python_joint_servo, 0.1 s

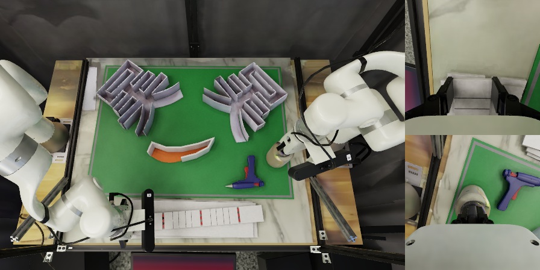R joints 23 -56 -14 1 69 -87, -86 -330 161, 0 0 -100, -33 94 0, 16. L joints -43 14 -49 0 34 -48, -313 201 25, 0 0 -100, 100 9 0, 54. Camera -332 -57 970, 34 1 -94, 0 -100 -1
right.servo_j([0.401, -0.973, -0.246, 0.013, 1.204, -1.523])
right.gripper.move(0.016)
left.servo_j([-0.745, 0.253, -0.861, 0.000, 0.599, -0.841])
left.gripper.move(0.054)

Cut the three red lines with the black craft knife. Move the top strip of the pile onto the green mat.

right.gripper.move(0.000)
left.servo_j([-0.745, 0.253, -0.861, 0.000, 0.599, -0.838])
left.gripper.move(0.042)
